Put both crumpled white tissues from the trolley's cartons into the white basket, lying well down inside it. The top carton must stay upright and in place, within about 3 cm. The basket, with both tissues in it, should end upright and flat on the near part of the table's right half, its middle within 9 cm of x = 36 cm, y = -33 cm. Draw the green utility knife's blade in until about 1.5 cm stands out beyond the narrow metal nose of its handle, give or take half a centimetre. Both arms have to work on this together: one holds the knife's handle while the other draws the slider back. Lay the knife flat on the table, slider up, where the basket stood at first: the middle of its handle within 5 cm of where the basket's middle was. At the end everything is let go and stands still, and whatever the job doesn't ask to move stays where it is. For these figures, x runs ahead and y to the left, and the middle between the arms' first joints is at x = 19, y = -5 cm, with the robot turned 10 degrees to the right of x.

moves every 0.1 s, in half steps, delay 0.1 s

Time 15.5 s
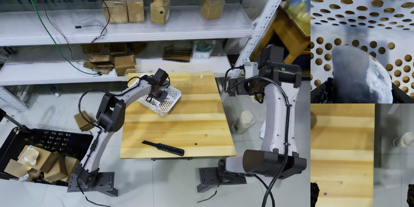C556 R589643363501588547600498501094 L508710403520592533584501445052

L488526488493500505513
L490524490493500505509
L490522490493500505500
L493514495
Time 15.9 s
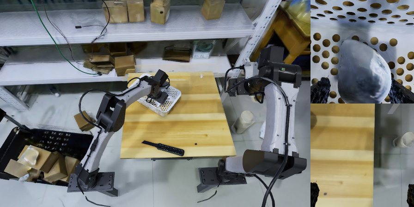C556 R589643363501588547600498501094 L507713402519593531584502445064

L494506497
L494476497500500500500
L495448495502500498500
L493406493507500495500
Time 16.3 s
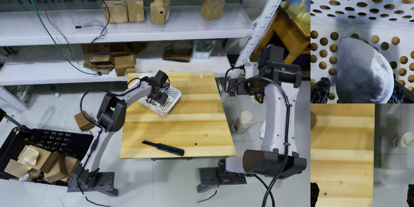C556 R589643363501588547600498501094 L507714402518593531584502445064

L493360493512500492500
L493318493516500489492
L498326500518500487492
L501354504518500487491
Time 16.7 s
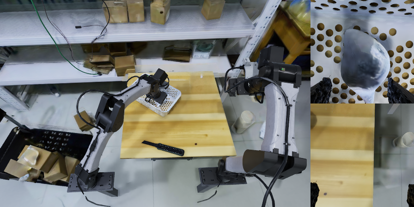C556 R589643363501588547600498501094 L506707400518594530584502445059

L497358495516500489495
L492370488514500490500
L492356488516500489500
L493364495516500489500
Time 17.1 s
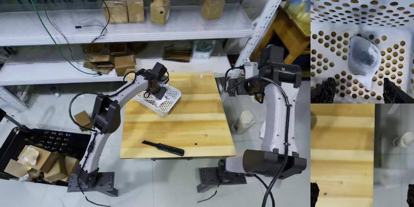C556 R589643363501588547600498501094 L505696400520592533584502445052

L496382499516500489500
L498408500514500490500
L497426495509500493500
L497428495509500493500
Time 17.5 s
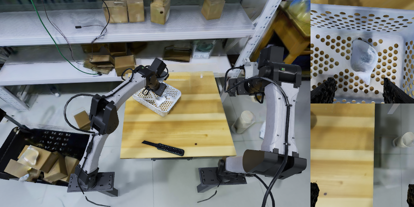C556 R589643363501588547600498501094 L505689400522591536584501445052

L496428497509500493500
L498430500512500492500
L500442500509500493500
L502466500507500495500
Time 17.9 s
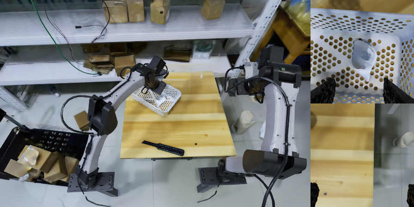C556 R589643363501588547600498501094 L505683400523590538584501445052

L502494502
L500516500
L500520500
L502518500
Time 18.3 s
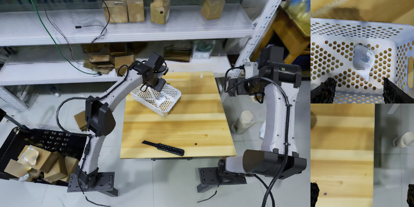C556 R589643363501588547600498501094 L505678400525588540584501445052

L500518500
L500518500
L500518502
L502514502
L503508505
L504508503
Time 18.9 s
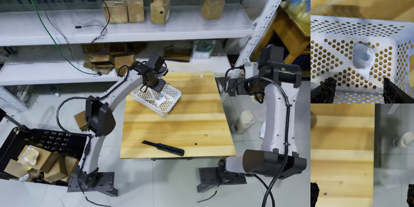C556 R589643363501588547600498501094 L505679399525588540584501445052

L497510508
L481514519498492500500
L454518535496482499500
L418524555494470499500
L378534573492456497500
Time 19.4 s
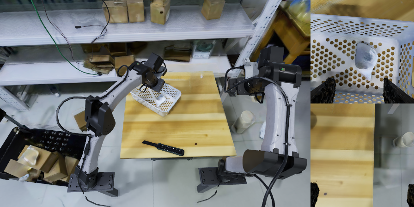C556 R589643363501588547600498501094 L503680400524589540584501446052

L346546581490444496500
L320554581487434496500
L298552577489426494500
L273558569489418492500
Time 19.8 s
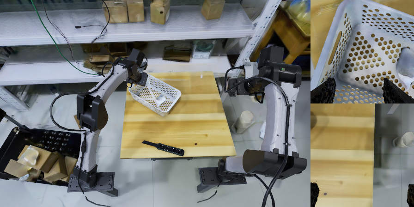C556 R589643363501588547600498501094 L476684413514590541597497474052

L246570552487412494500
L225574532487404492500
L210574509487400492500
L304558497491428494500
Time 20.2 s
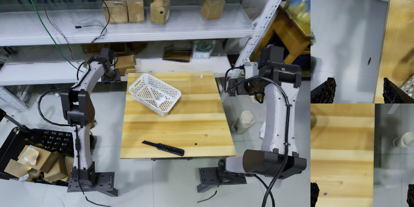C556 R589643363501588547600498501094 L434692421499592539597492521052

L301560476491426494500
L285564451491418492500
L242574417491402490500
L293562430491422494500
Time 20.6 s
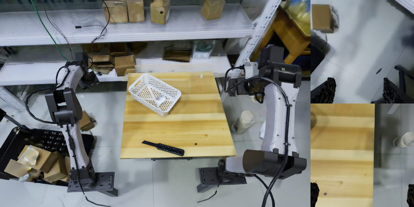C556 R589643363501588547600498501094 L404697419489594534584490554052

L287564405491416494500
L297562384493414493500
L285572344493402491500
L337562371493424493500
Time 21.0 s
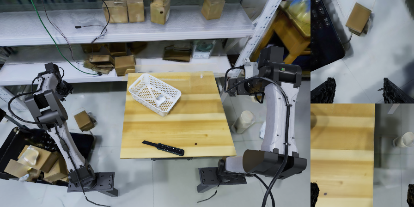C556 R589643363501588547600498501094 L362706401479595522545489589052

L339562347491418492500
L356562335493416493500
L357568303493408491500
L356574264491400490500
